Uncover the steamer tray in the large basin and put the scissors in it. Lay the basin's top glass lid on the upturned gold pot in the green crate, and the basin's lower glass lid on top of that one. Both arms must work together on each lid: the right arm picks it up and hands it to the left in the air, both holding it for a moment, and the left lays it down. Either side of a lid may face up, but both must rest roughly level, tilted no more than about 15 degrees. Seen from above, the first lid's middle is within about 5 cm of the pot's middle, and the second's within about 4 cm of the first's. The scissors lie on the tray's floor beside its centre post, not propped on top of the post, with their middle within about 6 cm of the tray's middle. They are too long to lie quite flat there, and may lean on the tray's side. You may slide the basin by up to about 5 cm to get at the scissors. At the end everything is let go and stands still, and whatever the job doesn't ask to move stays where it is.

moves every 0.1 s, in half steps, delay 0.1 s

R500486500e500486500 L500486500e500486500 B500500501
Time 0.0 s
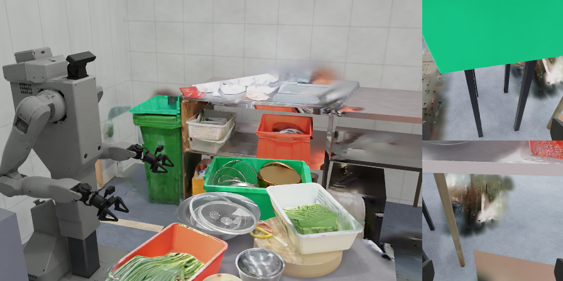C520 R399738651587536467466498406089e251724711 L441734772589536471468502405089e289724818 E500533

R503470503e499472498 L501470502e500472500
R503458503e499460498 L501458502e499460498
R501456504e499456498 L500454500e499456498
R501454504e499456498 L500454500e500456500
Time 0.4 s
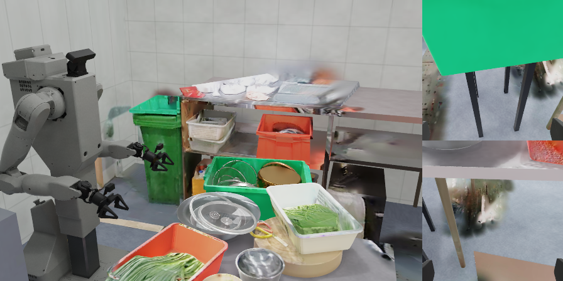C520 R399734651587536467466498406089e251721711 L441730772589536471468502405089e289721818 E500533

R501456504e499456498 L500454500e500456500
R503454503e499456498 L500454500e500456500
R501454504e499456498 L500454500e499454498
R501454504e499456498 L501452502e499454498
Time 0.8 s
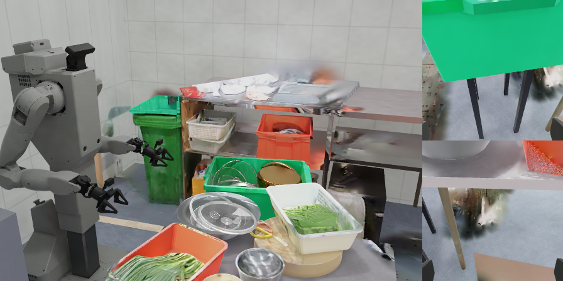C520 R399727651587536467466498406089e251714711 L441723772589536471468502405089e289714818 E500533

R501454502e499456498 L501452502e500454500
R503454501e501456497 L500452500e500454500
R503454503e501456497 L500452500e499456498
R501456504e499456498 L500452500e500456500
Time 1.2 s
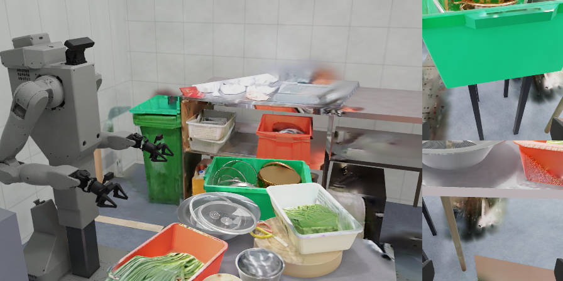C520 R399720651587536467466498406089e251707711 L441716772589536471468502405089e289707818 E500533

R501456504e499456498 L500454500e500456500
R501454504e499456498 L500454500e499454498
R501454504e499456498 L501454502e499454498
R503454501e501456497 L500452500e500454500
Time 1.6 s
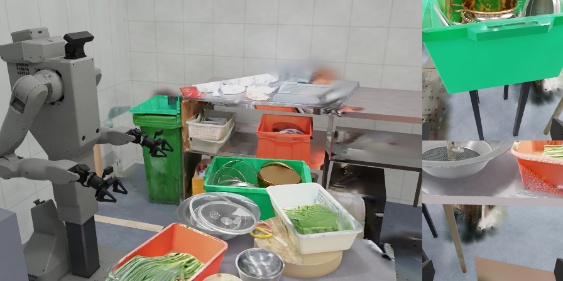C520 R399713651587536467466498406089e251700711 L441709772589536471468502405089e289700818 E500533

R503456501e502456499 L500452500e500454500
R500454500e500456500 L500454500e500454500
R500454500e500456500 L500454500e500456500
R501456502e499456498 L501454502e499456498
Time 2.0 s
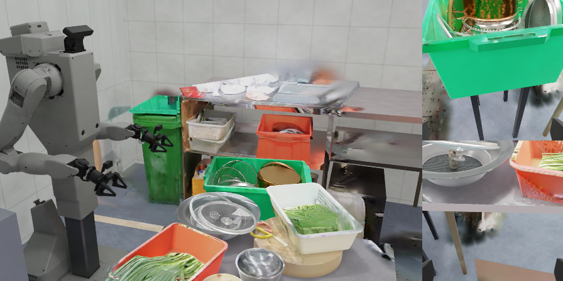C520 R399706651587536467466498406089e251693711 L441702772589536471468502405089e289693818 E500533

R503456501e499456498 L501454502e500456500
R501456502e500458500 L500456500e500456500
R501470502e500472500 L500468500e499470498
R500484500e500484500 L500482500e499484498
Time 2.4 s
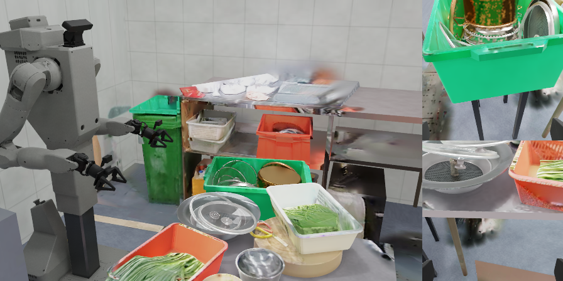C520 R399699651587536467466498406089e251687711 L441696772589536471468502405089e289686818 E500533

R502494499e502494499 L500492500e500494500
Re501498497 L500496500e500496500
Re499498498 L500496500e499498498
L500496500
L500496500
L500496500
L500496500
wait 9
B505501501
B510502501
B515503500
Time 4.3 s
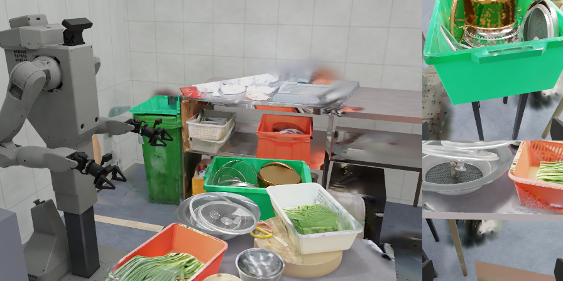C520 R399698651587537467466498406089e252685710 L441694772589536471469502405089e290685818 E500533

B518504500
B519504500
B519505500
B519505500
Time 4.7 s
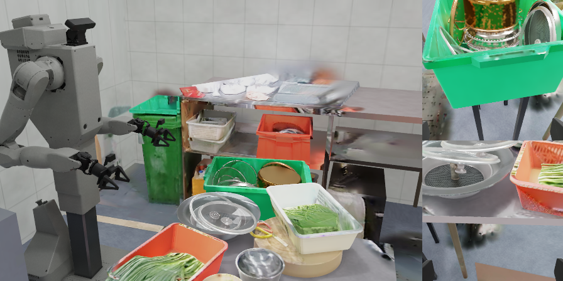C520 R403698651587537467466498406089e256685710 L446694772589536471469502405089e293685817 E500533

B520505500
B520505500
B520505500
B520505500
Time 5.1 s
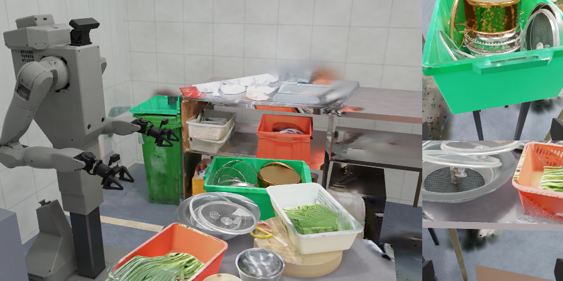C520 R408698650587537467466498406089e261685709 L451694771589536471469502405089e298685817 E500533

B519505500
B519505500
B519505500
B520505500
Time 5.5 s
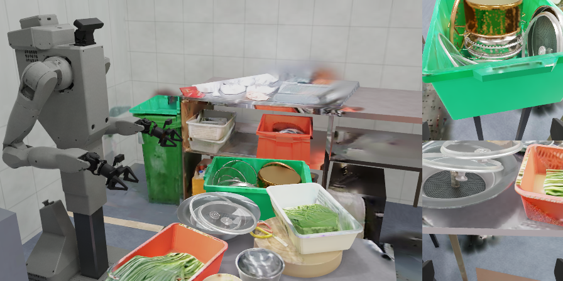C520 R413698649587537467466498406089e266685708 L456694770589536471469502405089e303685816 E500533

B520505500
B520505500
B520505500
B519504500
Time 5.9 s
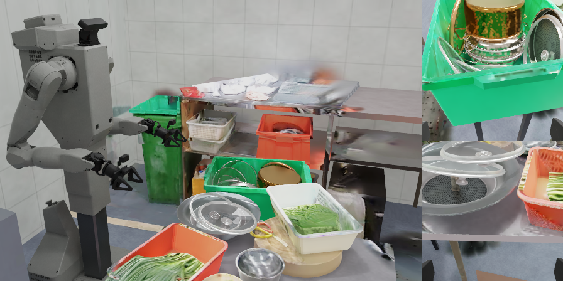C520 R419698648587537467466498406089e271685707 L461694769589536471469502405089e309685815 E500533

B519504500
B519505500
B520505500
B520505500
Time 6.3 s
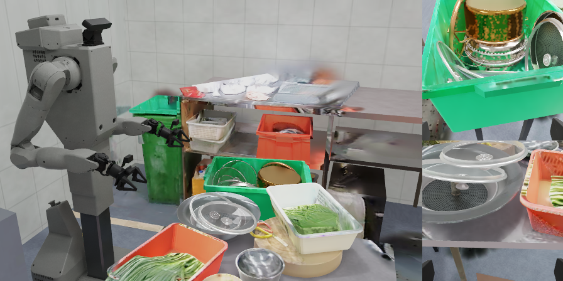C520 R423698648587537467466498406089e276685707 L466694769589536471469502405089e313685814 E500533

B520505500
B520505500
B519505500
B519505500
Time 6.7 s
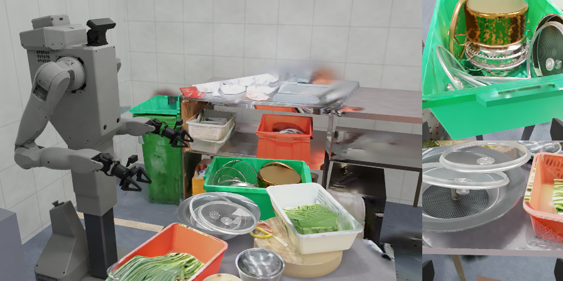C520 R429698647587537467466498406089e281685706 L471694768589536471469502405089e319685814 E500533

B519505500
B520505500
B520505500
B520505500
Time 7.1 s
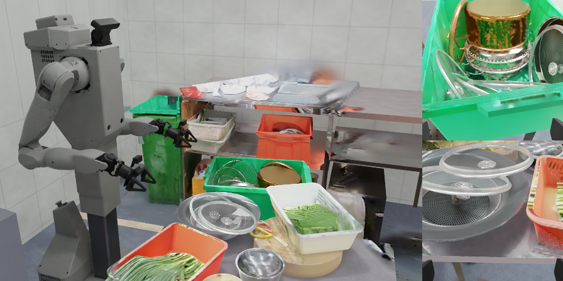C520 R434698646587537467466498406089e286685705 L476694767589536471469502405089e324685813 E500533

B520505500
B519505500
B519505500
B519505500
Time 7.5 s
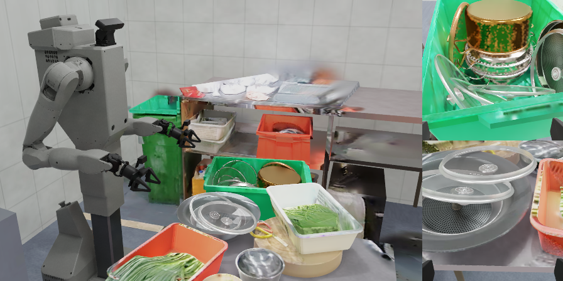C520 R439698645587537467466498406089e291685705 L481694767589536471469502405089e329685812 E500533

B519505500
B520505500
B520504500
B520504500
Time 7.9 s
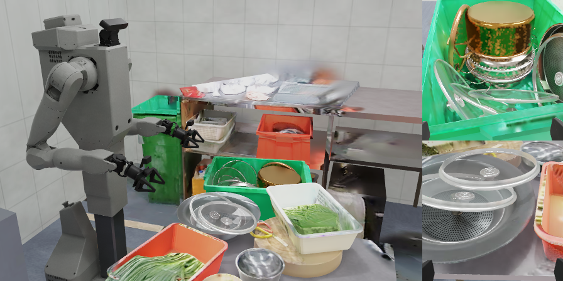C520 R444698645587537467466498406089e296685704 L486694766589536471469502405089e334685812 E500533

B520505500
B520505500
B519505500
B519505500
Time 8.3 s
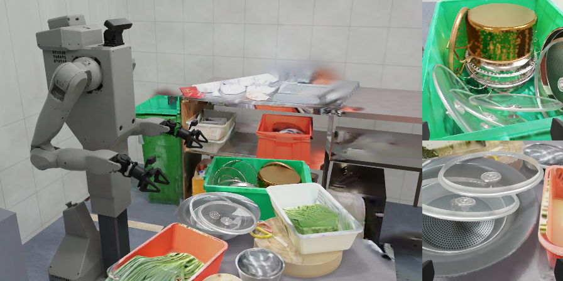C520 R449698644587537467466498406089e301685703 L491694765589536471469502405089e339685811 E500533

B519505500
B519505500
B520505500
B520505500
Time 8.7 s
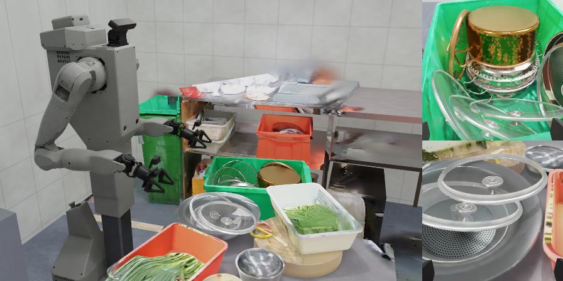C520 R454698643587537467466498406089e306685702 L496694764589536471469502405089e344685810 E500533

B520505500
B520505500
B520505500
B519505500
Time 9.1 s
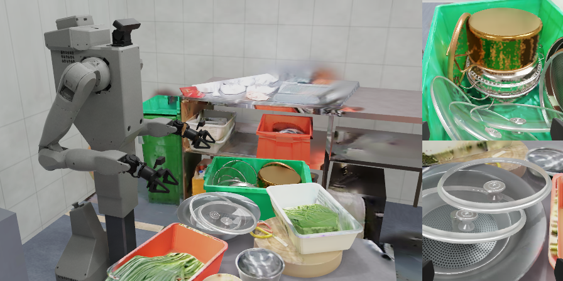C520 R459698642587537467466498406089e311685702 L501694764589536471469502405089e349685809 E500533

B519505500
B519505500
B519505500
B520505500
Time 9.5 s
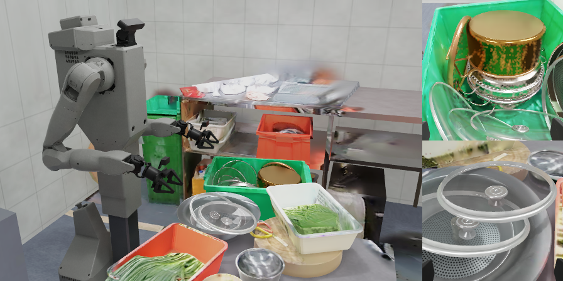C520 R464698642587537467466498406089e316685701 L506694763589536471469502405089e354685809 E500533

B520505500
B520504500
B520504501
B520505500
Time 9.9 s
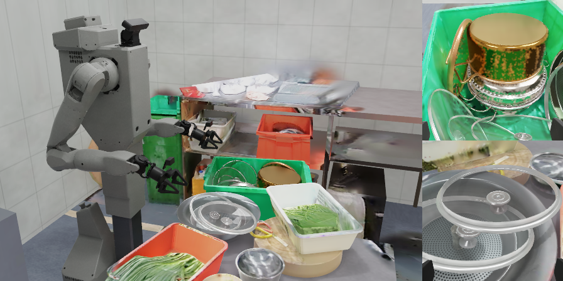C520 R469698641587537467466498406089e321685700 L511694762589536471469502405089e359685808 E500533

B519505500
B519505500
B519505500
B519505500
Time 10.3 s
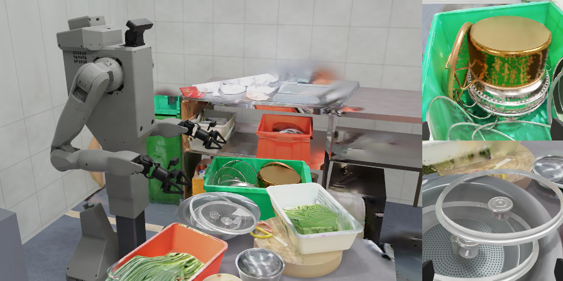C520 R474698640587537467466498406089e326685699 L516694761589536471469502405089e364685807 E500533

B520505500
B520505500
B520505500
B520505500
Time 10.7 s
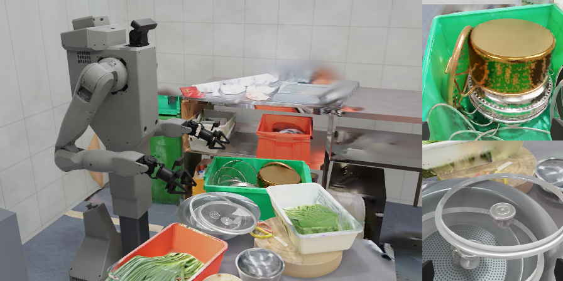C520 R479698640587537467466498406089e331685699 L521694761589536471469502405089e369685806 E500533

B520505500
B519505500
B519505500
B519505500
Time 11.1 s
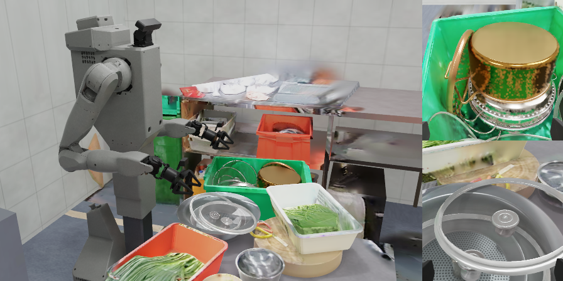C520 R484698639587537467466498406089e336685698 L526694760589536471469502405089e374685806 E500533

B519505500
B520505500
B520505500
B520505500
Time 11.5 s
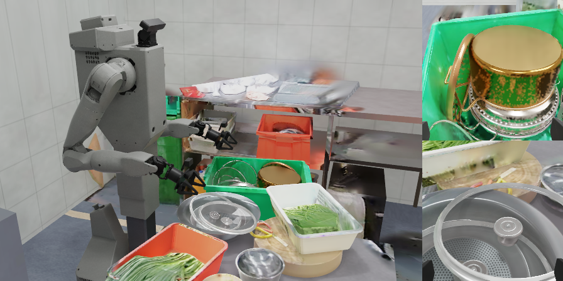C520 R489698638587537467466498406089e341685697 L531694759589536471469502405089e379685805 E500533

B520505500
B520504500
B519504500
B519504500
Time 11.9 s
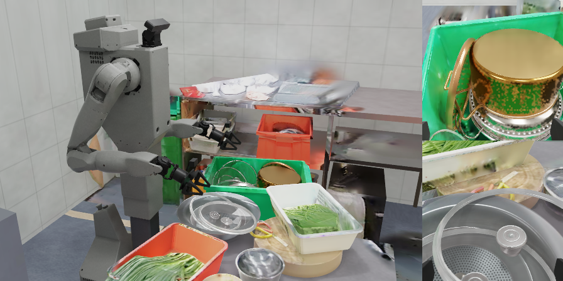C520 R494698637587537467466498406089e346685696 L536694758589536471469502405089e384685804 E500533

B514504500
B510503500
B505502500
hold
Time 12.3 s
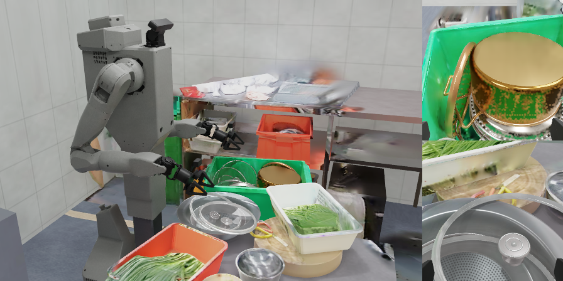C520 R498698637587537467466498406089e350685696 L540694758589536471469502405089e388685804 E500533

hold
hold
R496498495494494500460 L495492493492502507467
R494496489485488499460 L493486486485502512467
